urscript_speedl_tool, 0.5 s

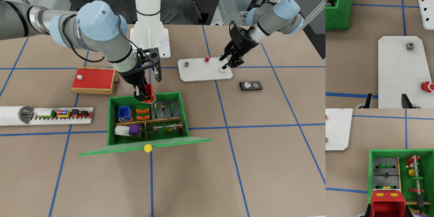R -42 493 298, 27 96 3, 11 0 -99, 57. L 350 577 537, -39 92 -3, -9 -1 100, 54. Camera 707, 4 91 42, 100 -5 0

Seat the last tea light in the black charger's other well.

speedl(in_tool([-0.027, 0.011, 0.042, 0.00, -0.15, -0.01]), a=5) # right
rq_move(206) # right
speedl(in_tool([-0.028, 0.015, 0.010, 0.02, -0.15, -0.02]), a=5) # left
rq_move(98) # left
